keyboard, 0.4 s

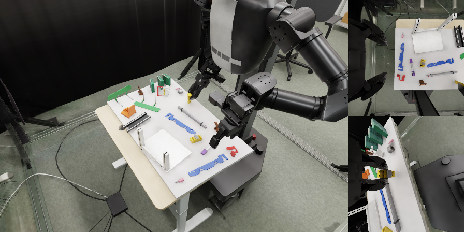R 101 908 1098, -49 86 -12, 23 0 -97, 28. L 206 761 605, -8 99 11, 83 0 55, 92. Camera 964, 0 70 72, 100 0 0

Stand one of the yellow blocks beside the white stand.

R> a3 r14 s2 x28
